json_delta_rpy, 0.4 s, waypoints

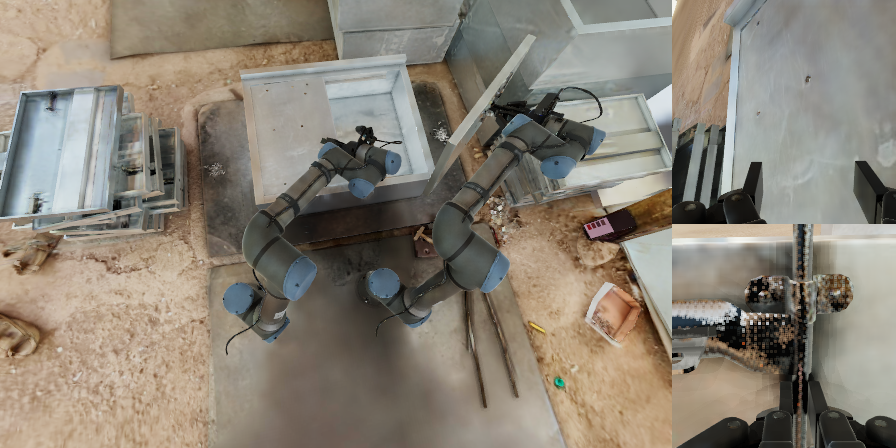R 511 -667 564, 71 63 -33, 67 -74 4, 11. L 543 -109 363, 61 64 -47, 6 -63 -77, 57. Camera -109 -14 1374, 30 -9 -95, -11 -99 5

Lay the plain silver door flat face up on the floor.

{"right": {"position": {"x": 0.5, "y": 0.0, "z": 1.6}, "rotation": {"roll": 0.2, "pitch": -0.3, "yaw": 0.0}, "grip": 0.00}, "left": {"position": {"x": 129.4, "y": -78.4, "z": -51.3}, "rotation": {"roll": 13.1, "pitch": -1.0, "yaw": 0.4}}}
